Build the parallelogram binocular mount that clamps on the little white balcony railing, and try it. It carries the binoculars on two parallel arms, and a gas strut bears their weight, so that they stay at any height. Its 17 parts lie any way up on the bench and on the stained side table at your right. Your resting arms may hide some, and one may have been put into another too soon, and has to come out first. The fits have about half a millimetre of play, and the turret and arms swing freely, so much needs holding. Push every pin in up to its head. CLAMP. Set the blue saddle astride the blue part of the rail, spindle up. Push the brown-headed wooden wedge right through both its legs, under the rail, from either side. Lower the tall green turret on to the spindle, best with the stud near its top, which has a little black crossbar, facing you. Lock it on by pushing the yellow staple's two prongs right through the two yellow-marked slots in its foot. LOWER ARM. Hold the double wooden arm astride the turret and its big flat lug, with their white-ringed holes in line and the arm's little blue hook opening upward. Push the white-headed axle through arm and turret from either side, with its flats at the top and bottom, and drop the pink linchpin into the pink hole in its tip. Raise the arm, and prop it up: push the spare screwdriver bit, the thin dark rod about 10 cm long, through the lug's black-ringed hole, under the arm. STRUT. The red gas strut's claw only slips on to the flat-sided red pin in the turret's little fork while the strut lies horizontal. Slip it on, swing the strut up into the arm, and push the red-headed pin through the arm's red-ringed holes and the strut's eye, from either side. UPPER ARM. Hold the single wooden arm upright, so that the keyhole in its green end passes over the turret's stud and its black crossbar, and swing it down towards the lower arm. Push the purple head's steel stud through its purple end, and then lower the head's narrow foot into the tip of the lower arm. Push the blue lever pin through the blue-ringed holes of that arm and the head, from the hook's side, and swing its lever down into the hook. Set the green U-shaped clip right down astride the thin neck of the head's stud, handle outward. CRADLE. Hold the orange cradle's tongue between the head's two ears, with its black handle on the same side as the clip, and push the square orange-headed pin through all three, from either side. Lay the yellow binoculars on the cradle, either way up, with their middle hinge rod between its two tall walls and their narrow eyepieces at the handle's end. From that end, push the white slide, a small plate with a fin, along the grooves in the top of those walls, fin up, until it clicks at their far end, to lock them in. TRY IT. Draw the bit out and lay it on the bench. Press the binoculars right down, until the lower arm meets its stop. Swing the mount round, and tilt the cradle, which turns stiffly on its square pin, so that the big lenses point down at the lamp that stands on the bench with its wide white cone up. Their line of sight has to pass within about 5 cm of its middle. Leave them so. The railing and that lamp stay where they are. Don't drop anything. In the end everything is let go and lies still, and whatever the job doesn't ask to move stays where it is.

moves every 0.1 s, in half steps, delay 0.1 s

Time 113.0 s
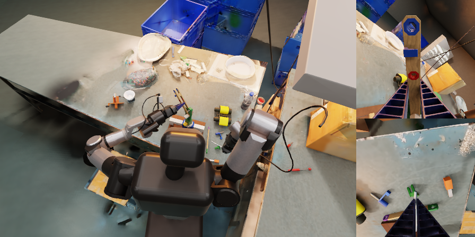C561 R574790356499599511453509412005e576656328 L511746413578501563540421453020e398743336

R491482545510488499496
R486478559512484501496
R483472573514482501496
R489482545508490499496
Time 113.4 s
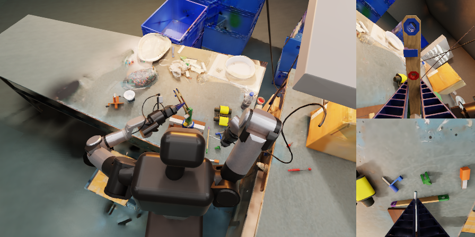C561 R571786367497598517461515409005e574655328 L511746413578501563540421453020e398743336

R489484545510490499496
R484478557512484501496
R483474569514482501496
R491484545508490499496
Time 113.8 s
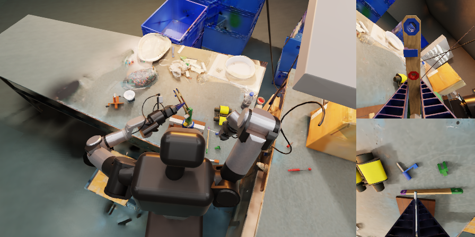C561 R568782377495597525470522407005e573655328 L511746413578501563540421453020e398743336

R489484543508490499496
R486480557510484499496
R483474569514482501496
R491484545508490501496
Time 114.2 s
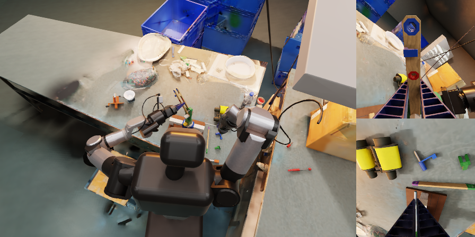C561 R566777388492595531480529406005e573655329 L511746413578501563540421453020e398743336

R491484543508490501496
R486480557512484499496
R483474569514482501496
R489484543508490501496
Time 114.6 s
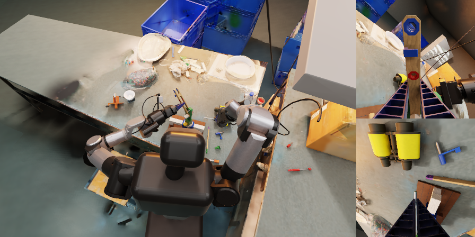C561 R563773399488592536489535407005e574657330 L511746413578501563540421453020e398743336

R485484541512486501496
R473478552516478501496
R481480545514484501496
R476482534516480501496
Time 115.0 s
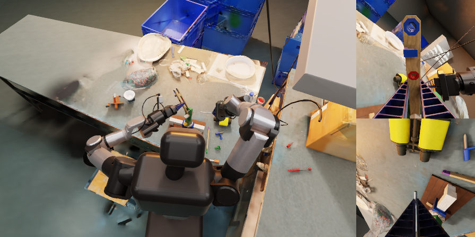C561 R559769408483589543500543410005e577660332 L511746413578501563540421453020e398743336

R468482532520474501496
R462480535522472503496
R462480535522470503496
R464480534524472502496e528524504
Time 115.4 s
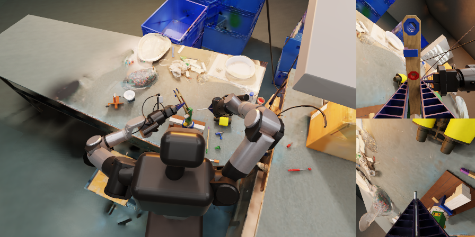C561 R552766414473582551517556419005e583663331 L511746413578501563540421453020e398743336

R464478536524472500496e522526507
R464480534522472501496
R464478534522472503496
R479488519512484503496
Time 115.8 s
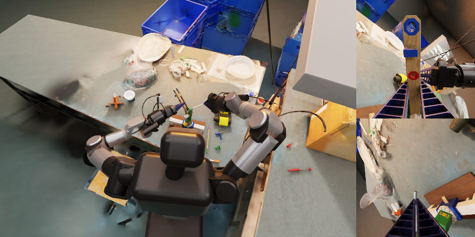C561 R544762421461573556533568435005e588669332 L511746413578501563540421453020e398743336

R483490515510488501496
R477488516514484501496e501514508
R477486516512484501496
R487494511506490500496
